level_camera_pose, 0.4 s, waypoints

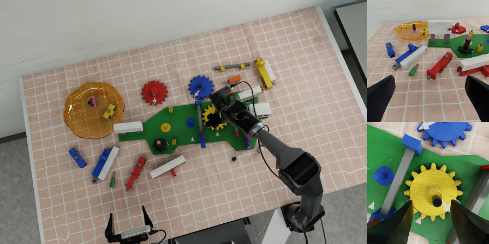R 136 1107 318, -13 97 21, 85 0 52, 51. L -188 1049 -46, -21 38 90, 98 5 21, 101. Camera 1180, 0 97 26, 100 0 0
R534777329487597521585500552051 L453762238479538590598505521101

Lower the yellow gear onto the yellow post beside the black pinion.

R533785332486596523586501550050
